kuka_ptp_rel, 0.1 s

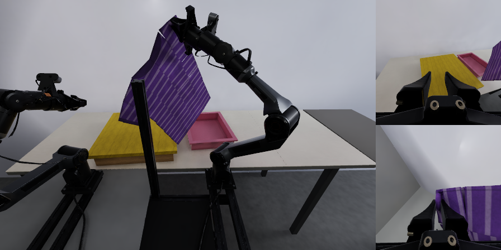R joints 46 45 -71 25 7 44, 156 -119 626, 60 68 42, 56 2 -83, 11. L joints -13 10 -47 0 64 0, 107 271 361, 89 -23 -39, -25 -97 0, 32. Camera -518 -143 622, 86 -2 -52, -3 -100 0

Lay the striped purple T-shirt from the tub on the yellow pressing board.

R: PTP_REL {A1 0.52, A2 1.08, A3 -0.06, A4 -0.20, A5 -0.21, A6 -0.25}
R: GRIP(0.0)
L: GRIP(32.0)
